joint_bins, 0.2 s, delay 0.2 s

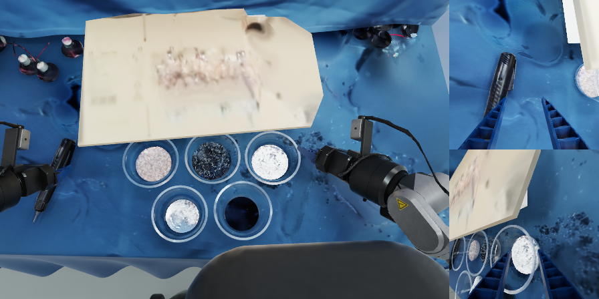R joints 2 -50 16 -110 117 -35 115, 377 -187 109, 57 51 -64, 1 -79 -62, 39. L joints -12 85 -44 -93 -73 -20 -78, 363 414 91, 49 -23 -84, -8 -97 23, 53. Camera 144 21 899, 30 -1 -96, -4 -100 0

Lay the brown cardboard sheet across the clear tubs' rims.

134 134 127 140 77 143 85 100 151 106 162 139 158 111 158 136
